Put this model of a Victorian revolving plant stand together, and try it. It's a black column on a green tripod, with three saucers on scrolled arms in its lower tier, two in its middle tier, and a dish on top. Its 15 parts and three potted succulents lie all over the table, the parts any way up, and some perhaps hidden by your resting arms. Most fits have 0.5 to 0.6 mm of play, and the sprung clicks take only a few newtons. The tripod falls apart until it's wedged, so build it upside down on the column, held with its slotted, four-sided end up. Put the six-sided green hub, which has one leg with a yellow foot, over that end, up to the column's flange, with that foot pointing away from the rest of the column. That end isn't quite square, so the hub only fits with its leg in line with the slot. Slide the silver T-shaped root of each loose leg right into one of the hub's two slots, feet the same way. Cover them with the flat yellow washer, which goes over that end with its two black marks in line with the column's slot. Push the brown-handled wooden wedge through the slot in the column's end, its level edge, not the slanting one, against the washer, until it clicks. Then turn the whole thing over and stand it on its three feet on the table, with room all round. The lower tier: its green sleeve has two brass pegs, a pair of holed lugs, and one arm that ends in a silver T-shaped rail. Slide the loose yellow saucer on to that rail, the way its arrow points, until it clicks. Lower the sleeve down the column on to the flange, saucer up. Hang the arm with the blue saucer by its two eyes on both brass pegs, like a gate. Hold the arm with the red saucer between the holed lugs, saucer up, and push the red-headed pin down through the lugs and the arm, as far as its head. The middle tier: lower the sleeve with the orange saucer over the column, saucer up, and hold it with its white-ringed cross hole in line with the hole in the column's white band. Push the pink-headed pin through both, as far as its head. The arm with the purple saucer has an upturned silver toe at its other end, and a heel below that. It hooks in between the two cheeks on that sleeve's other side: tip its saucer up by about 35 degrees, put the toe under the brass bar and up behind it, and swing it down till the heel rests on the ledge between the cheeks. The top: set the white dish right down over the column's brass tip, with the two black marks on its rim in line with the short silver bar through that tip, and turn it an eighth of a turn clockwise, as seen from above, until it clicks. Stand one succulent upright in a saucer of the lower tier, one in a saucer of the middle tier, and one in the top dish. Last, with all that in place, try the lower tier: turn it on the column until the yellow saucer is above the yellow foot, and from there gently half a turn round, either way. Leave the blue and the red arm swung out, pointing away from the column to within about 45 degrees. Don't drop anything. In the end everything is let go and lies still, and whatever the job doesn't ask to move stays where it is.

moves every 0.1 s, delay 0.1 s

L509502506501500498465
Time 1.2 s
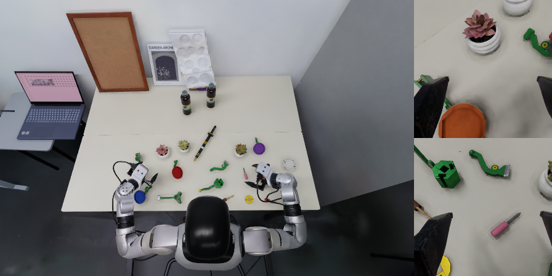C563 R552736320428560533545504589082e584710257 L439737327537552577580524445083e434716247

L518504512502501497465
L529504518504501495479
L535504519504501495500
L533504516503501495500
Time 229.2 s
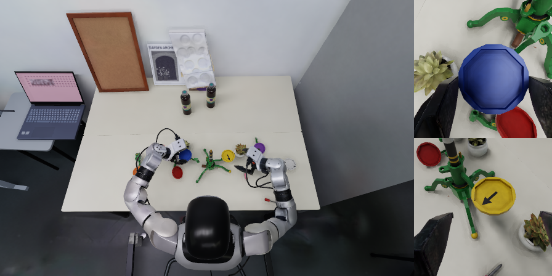C563 R539724334425553538546501589081e579710272 L480733342560577520534497406061e440696288

L506491511501501508490
L508489512501502508490
L505491510501501507490
L503491510502500506490
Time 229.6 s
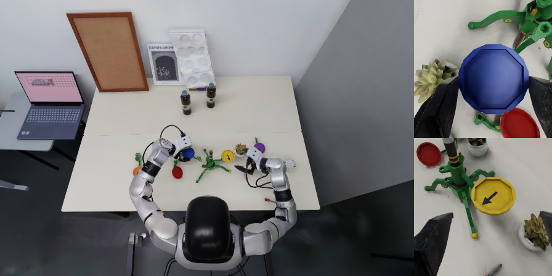C563 R539724334425553538546501589081e579710272 L483733344555582517532498405061e444694292

L503489510502500505490
L504489510502500505490
L503489510502500505490
L503490508502501504490
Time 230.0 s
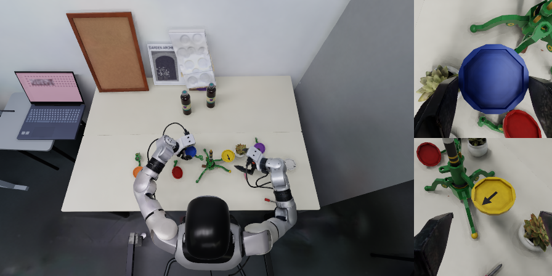C563 R539724334425553538546501589081e579710272 L485733346551585516531499405061e447692295

L501490507503500503490
L499490506503500502490
L500489506504500501490
L500489506504500501490
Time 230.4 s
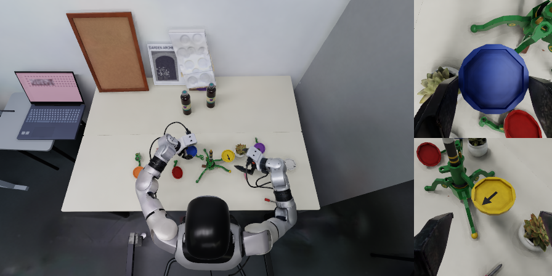C563 R539724334425553538546501589081e579710272 L486733346549586515531499405061e449692296

L500489506504500501490
L500489505503500501490
L500492504
L499496502
L499498501
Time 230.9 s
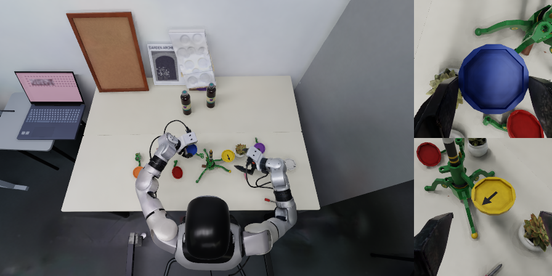C563 R539724334425553538546501589081e579710272 L486730347548586517531502405061e449691296

hold
hold
hold
hold
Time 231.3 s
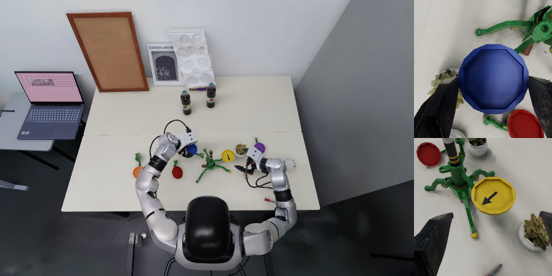C563 R539724334425553538546501589081e579710272 L486730347548586517531502405061e449691296

L502500499
L505499498
L508499497
L510498497
L512498496
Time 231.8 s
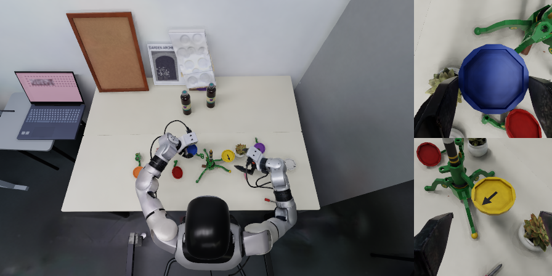C563 R539724334425553538546501589081e579710272 L486730347547587517531502405061e449691296

L513497496
L513497496
L513497496499501498490
L510498497
